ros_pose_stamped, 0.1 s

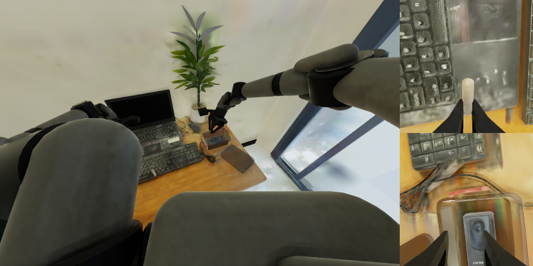R 520 -6 120, -23 35 -91, 96 23 -16, 29. L 481 438 95, -6 -23 -97, -95 -28 13, 7. Base. Camera 64 58 569, 70 0 -72, 0 -100 0
right_pose: {position: {x: 0.5198, y: -0.0058, z: 0.1197}, orientation: {x: -0.619, y: -0.756, z: -0.062, w: 0.206}}
right_gripper: {position: 0.0288}
left_pose: {position: {x: 0.4808, y: 0.4376, z: 0.0951}, orientation: {x: 0.800, y: -0.588, z: 0.042, w: 0.111}}
left_gripper: {position: 0.0071}
base: {forward: 0.0000, left: 0.0000, turn_left: 0.000}

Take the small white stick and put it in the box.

right_pose: {position: {x: 0.5179, y: -0.0044, z: 0.1214}, orientation: {x: -0.625, y: -0.741, z: -0.068, w: 0.236}}
right_gripper: {position: 0.0298}
left_pose: {position: {x: 0.4790, y: 0.4237, z: 0.0996}, orientation: {x: 0.807, y: -0.572, z: 0.060, w: 0.135}}
left_gripper: {position: 0.0000}
